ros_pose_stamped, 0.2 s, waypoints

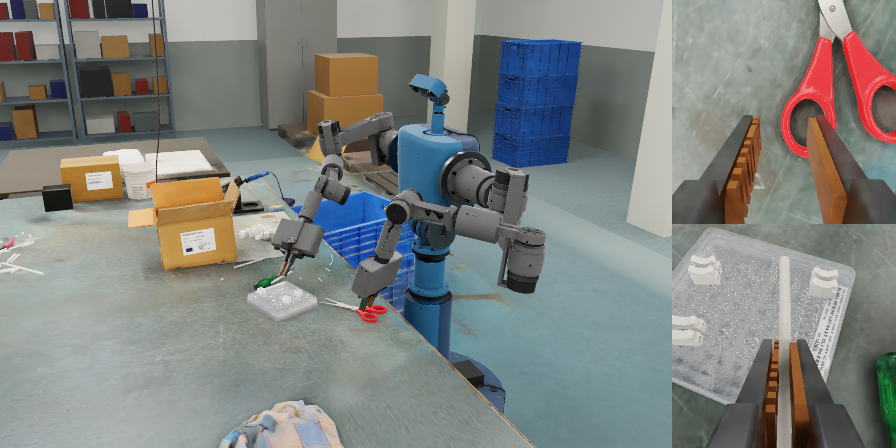R 524 96 72, 53 46 -71, 66 -75 1, 4. L 367 331 52, 14 -28 -95, -88 -48 1, 21. Camera 942 1678 811, -32 -88 -34, -94 34 0
right_pose: {position: {x: 0.5236, y: 0.0961, z: 0.0723}, orientation: {x: -0.864, y: -0.327, z: -0.359, w: 0.132}}
right_gripper: {position: 0.0043}
left_pose: {position: {x: 0.3665, y: 0.3311, z: 0.0520}, orientation: {x: 0.849, y: -0.504, z: 0.135, w: 0.085}}
left_gripper: {position: 0.0206}

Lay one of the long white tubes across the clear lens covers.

right_pose: {position: {x: 0.5238, y: 0.0962, z: 0.0722}, orientation: {x: -0.864, y: -0.327, z: -0.359, w: 0.133}}
right_gripper: {position: 0.0000}
left_pose: {position: {x: 0.3665, y: 0.3311, z: 0.0520}, orientation: {x: 0.849, y: -0.504, z: 0.136, w: 0.086}}
left_gripper: {position: 0.0199}
